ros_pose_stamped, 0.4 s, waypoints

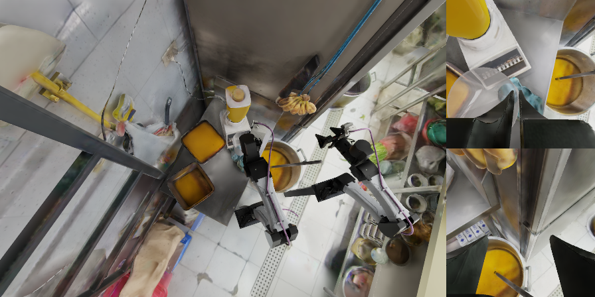R 273 -194 213, 96 12 -25, 12 -99 0, 83. L 330 180 254, 69 -40 -60, -52 -85 -4, 6. Camera 98 386 1156, 25 -7 -96, -30 -95 -1
right_pose: {position: {x: 0.2732, y: -0.1943, z: 0.2130}, orientation: {x: -0.789, y: -0.048, z: -0.611, w: 0.037}}
right_gripper: {position: 0.0834}
left_pose: {position: {x: 0.3300, y: 0.1798, z: 0.2535}, orientation: {x: 0.859, y: -0.251, z: 0.434, w: 0.106}}
left_gripper: {position: 0.0061}

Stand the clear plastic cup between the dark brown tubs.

right_pose: {position: {x: 0.2732, y: -0.1942, z: 0.2132}, orientation: {x: -0.789, y: -0.048, z: -0.611, w: 0.037}}
right_gripper: {position: 0.0840}
left_pose: {position: {x: 0.2745, y: 0.2977, z: 0.2152}, orientation: {x: 0.870, y: -0.139, z: 0.471, w: 0.035}}
left_gripper: {position: 0.0000}
